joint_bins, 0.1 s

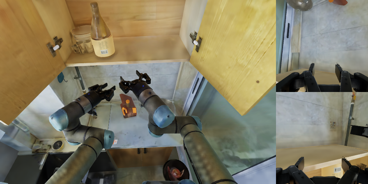R joints 87 -107 133 -204 -61 0, 481 24 692, 90 44 -3, -44 90 1, 87. L joints 74 -108 137 -196 -106 4, 480 135 617, 82 -52 -22, 53 85 0, 51. Camera -50 -8 1123, 69 -2 -73, -5 -100 -3

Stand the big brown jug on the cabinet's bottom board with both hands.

129 130 130 123 126 128 253 128 131 130 124 128 128 151
